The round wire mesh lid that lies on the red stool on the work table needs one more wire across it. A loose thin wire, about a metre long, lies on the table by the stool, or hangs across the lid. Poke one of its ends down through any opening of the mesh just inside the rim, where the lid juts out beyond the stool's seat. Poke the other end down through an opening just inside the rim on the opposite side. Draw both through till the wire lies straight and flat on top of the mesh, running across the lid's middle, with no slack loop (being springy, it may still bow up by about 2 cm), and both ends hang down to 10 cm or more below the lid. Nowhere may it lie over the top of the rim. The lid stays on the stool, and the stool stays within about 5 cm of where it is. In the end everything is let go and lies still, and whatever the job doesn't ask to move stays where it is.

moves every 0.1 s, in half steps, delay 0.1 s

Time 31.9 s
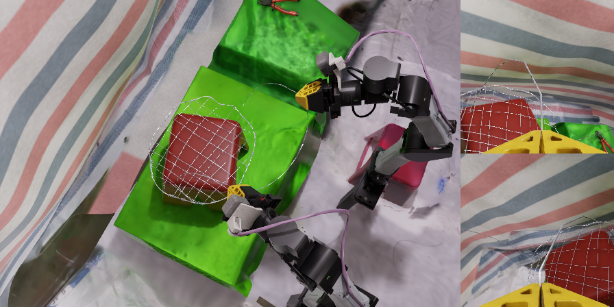C572 R537756373403523501513552584000 L499755317436522574556447564000

L502494499
R502496500
R504496499 L498504501
R504496501 L498506501
L498506501
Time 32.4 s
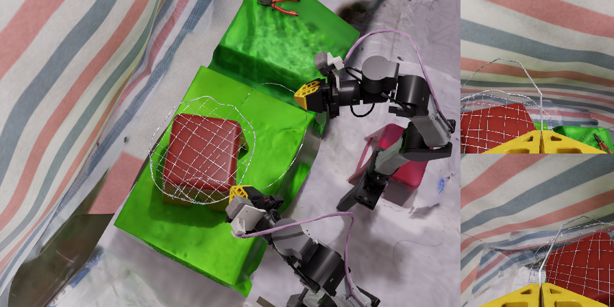C572 R536756373403523501513552584000 L500753317436520574557448563000

L498506501
L498506501
R500504500 L498506501
L498506501
L498506501
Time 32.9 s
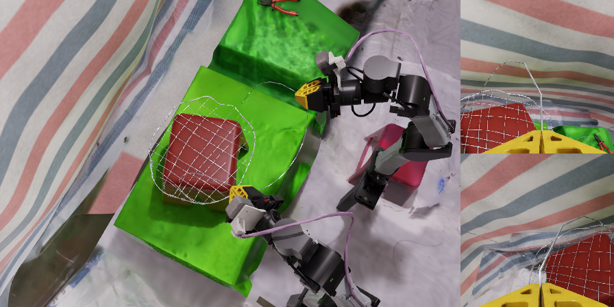C572 R537755373402522501512552584000 L500753317436520574557448563000

L498506501
L498504501
hold
hold
hold
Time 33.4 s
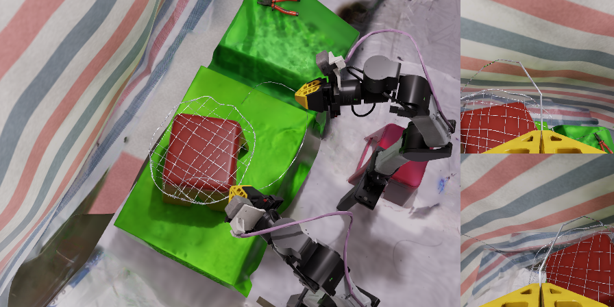C572 R537755373402522501512552584000 L500754317436520574557448564000

hold
hold
hold
hold
hold
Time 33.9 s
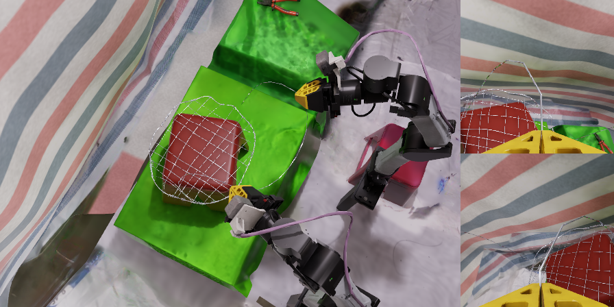C572 R537755373402522501512552584000 L500754317436520574557448564000

hold
hold
hold
hold
hold
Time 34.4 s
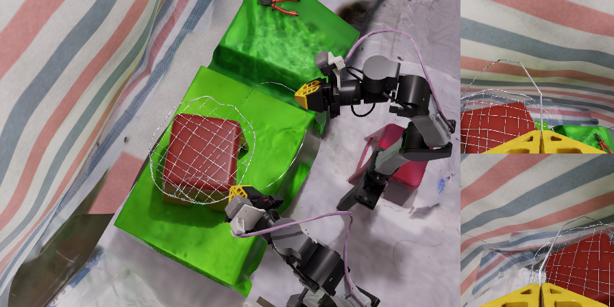C572 R537756373403522501513552584000 L500754317436520574557448564000

hold
hold
hold
hold
hold
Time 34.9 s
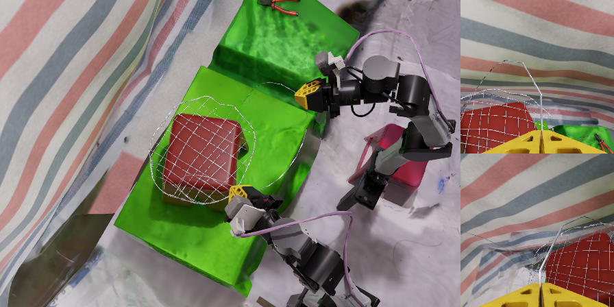C572 R537756373403523501513552584000 L500754317436521574557448564000

hold
hold
hold
hold
hold
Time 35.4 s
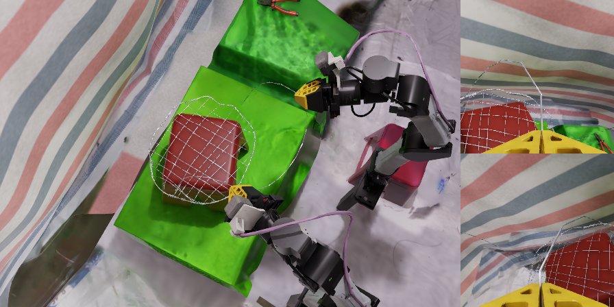C572 R537756373403523501513552584001 L500754317436521574557448564000

hold
hold
hold
hold
hold
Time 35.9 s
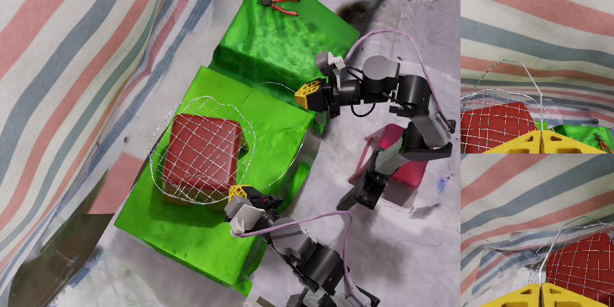C572 R537756373403523501513552584000 L500754317436521574557448564000

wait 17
R498500500 L500502500
R496500499
R492500498 L498506500
R488502497 L498508500
R484502498 L497508497
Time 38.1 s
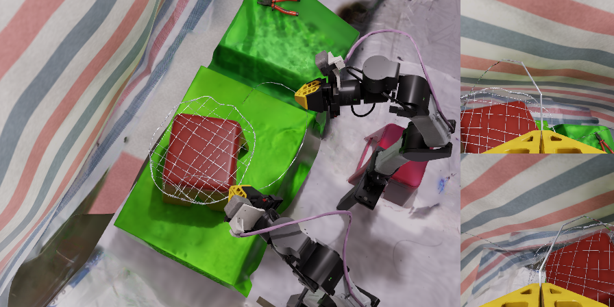C572 R537756373403523501513552584000 L499756317436523574556448564000

R478504498 L499500496
R472506497 L500498494505500505500
R465510499 L499498496506500508500
R460514502 L495502497506500508500
R462512503 L492504500506500508500
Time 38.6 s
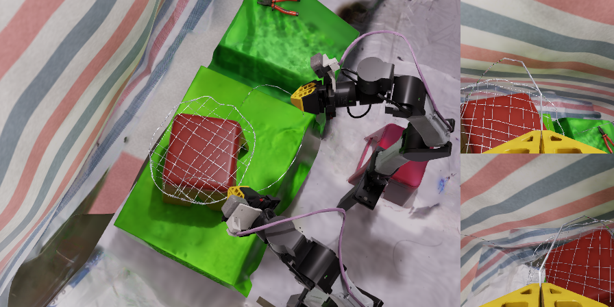C572 R533759373403525500514552584000 L499761318437525573555447565000

R465512501500502506500 L487506501506500508500
R471506501502502509500 L487506503508500508500
R477502500503502511500 L484508504508500508500
R479500501503502513500 L484506506508500510500
R479504501503502513500 L484506506508500510500
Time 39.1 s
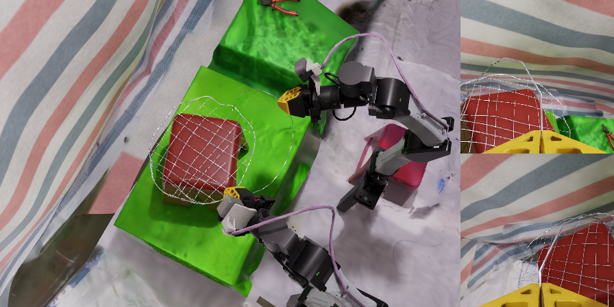C572 R527767373404528500516552584000 L496768319437526573554447565000

R477508502503502513500 L482508508508500510500
R477510502503502513500 L483510508508500510500
R475510502503502513500 L484510506508500510500
R477508502503500513500 L484512506508500510500
R477508502503500513500 L484512504508500510500
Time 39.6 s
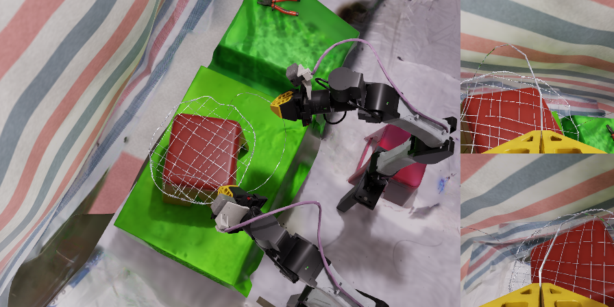C572 R523776375404528501516552584000 L493775322437526573554447565000

R479510501503500513500 L486512505508500510500
R483506502503500513500 L487508503508500510500
R487494501503500513500 L492498500508500510500
R490488499503500513500 L494494499508500510500
R492488500503500513500 L497492497508500510500
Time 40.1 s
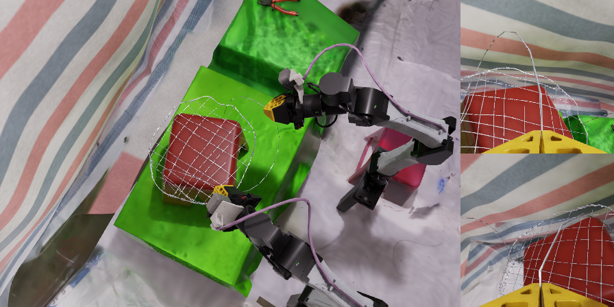C572 R520782375404527501516552584000 L490782324437526573554447565000

R494494500501500511500 L497496495508500510500
R494490500502500509500 L497492495506500508500
R494490500502500509500 L497492495506500508500
R494492499502500509500 L497494495506500508500
R494496499502500509500 L497498495504500507500
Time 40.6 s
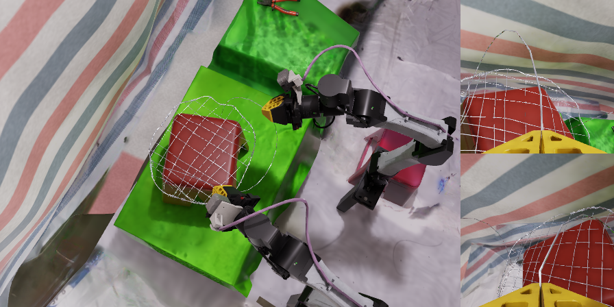C572 R519784375403526501515552584001 L489783324437524574555447564000

R496494499502500507500 L497498495505500505500
R496490501502500509500 L497494495504500507500
R498484500502500509500 L500490494504500507500
R499484498502500509500 L500490494505500505500
R499482498502500507500 L502486492504500507500
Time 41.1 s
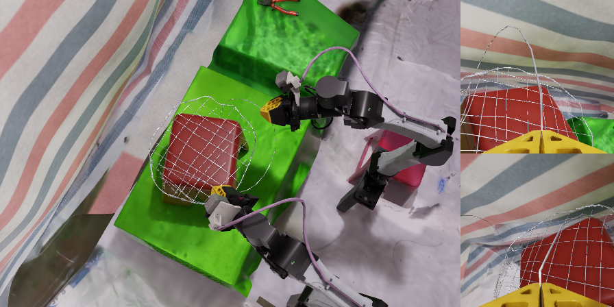C572 R519786376403526501515552584001 L489785324437524574555447564000

R499484498502500507500 L502486492504500507500
R499484498502500507500 L502486492505498505500
R499484498502500507500 L502488492505500505500
R500486500500500506500 L501488494505500505500
R500490500 L499492496
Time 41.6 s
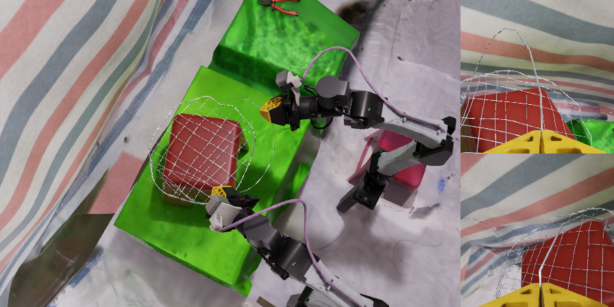C572 R519785376403524501514552584000 L489784323436522574556447564000

R500494500
hold
hold
L500504502
hold
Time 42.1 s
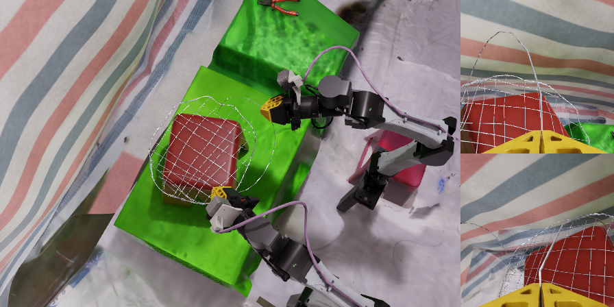C572 R519784376403522501513552584000 L489783323436520574557447563000

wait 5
L500500498
L502494499
L507486496
L510478492
L517466490
L520456486
L520454486
L519458488
L517462490495498495500
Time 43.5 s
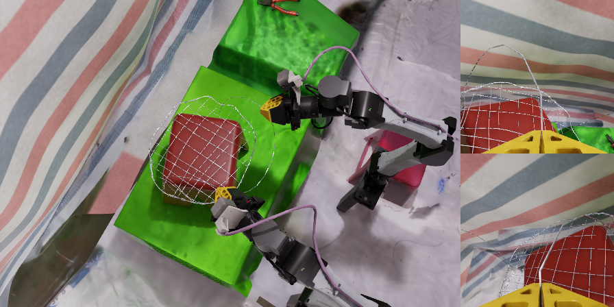C572 R519784376403522501513552584000 L492774321436517575559448562000

L515464491494498492500
L513468491494498492500
L512474493494500492500
L510484494494500492500
L505490497494500492500
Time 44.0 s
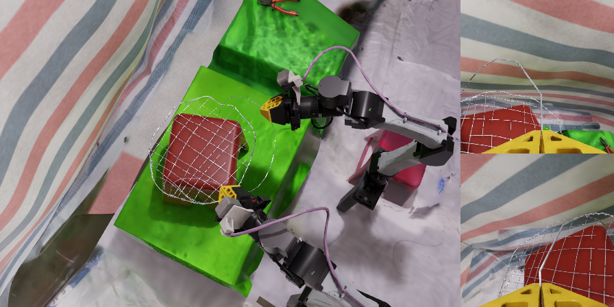C572 R519784376403522501513552584000 L494764320436517575559448562000

L502496499494498492500
L500498500496498493500
L500500500496500493500
L500500500497500495500
hold
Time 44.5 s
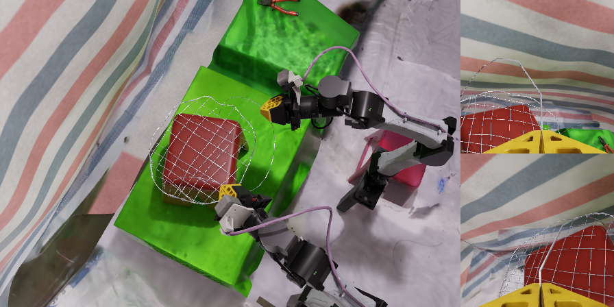C572 R519784376403522501513552584000 L494762320436519575558448563000

L502504500
hold
hold
hold
hold
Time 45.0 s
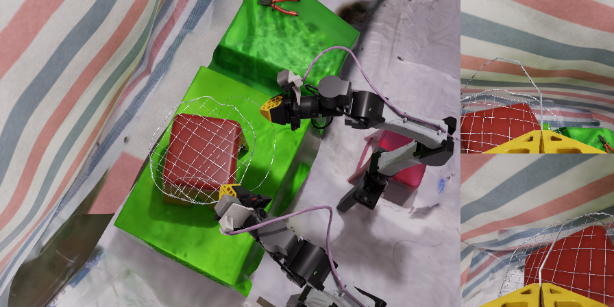C572 R519784376403522501513552584000 L494762320436520574557447563000

hold
hold
hold
hold
hold
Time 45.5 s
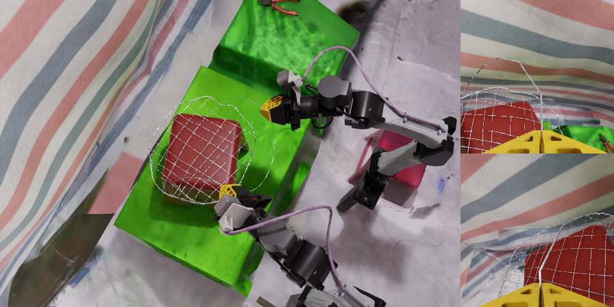C572 R519784376403522501513552584000 L495762320436521574557447563000

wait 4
L499500504
L499500506
L498500508
L496500507
L496500509
L496500509
L494504509
